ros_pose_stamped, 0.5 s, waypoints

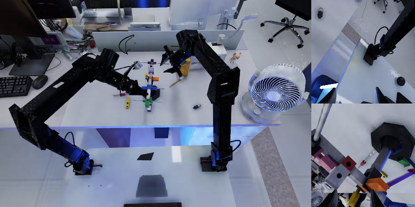R 448 -74 178, 15 61 -78, -75 -44 -49, 34. L 220 18 274, -17 -85 -50, -65 -28 71, 41. Camera -195 -25 835, 54 0 -84, -3 -100 -1
right_pose: {position: {x: 0.4483, y: -0.0738, z: 0.1776}, orientation: {x: -0.845, y: 0.416, z: 0.072, w: 0.328}}
right_gripper: {position: 0.0344}
left_pose: {position: {x: 0.2196, y: 0.0182, z: 0.2736}, orientation: {x: 0.795, y: -0.344, z: 0.103, w: 0.489}}
left_gripper: {position: 0.0413}

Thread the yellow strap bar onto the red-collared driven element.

right_pose: {position: {x: 0.4571, y: -0.1005, z: 0.1522}, orientation: {x: -0.948, y: 0.133, z: -0.090, w: 0.274}}
right_gripper: {position: 0.0358}
left_pose: {position: {x: 0.2197, y: 0.0183, z: 0.2739}, orientation: {x: 0.795, y: -0.344, z: 0.102, w: 0.490}}
left_gripper: {position: 0.0424}
